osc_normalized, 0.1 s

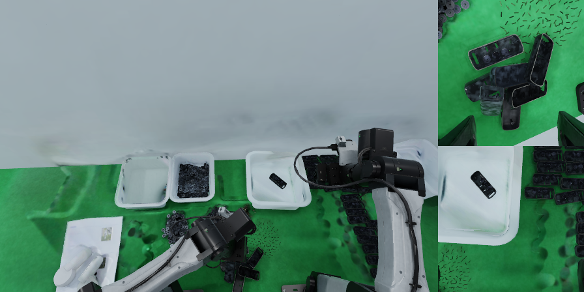R 274 -273 307, 49 1 -87, -1 -100 -1, 98. L 118 31 158, 12 -28 -95, -21 -94 25, 58. Camera -55 77 884, 62 -2 -78, -4 -100 -1

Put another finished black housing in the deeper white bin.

[0.000, 0.000, 0.000, 0.000, 0.000, 0.000, -1.00, -0.041, 0.032, 0.000, 0.019, -0.001, -0.025, -0.19]
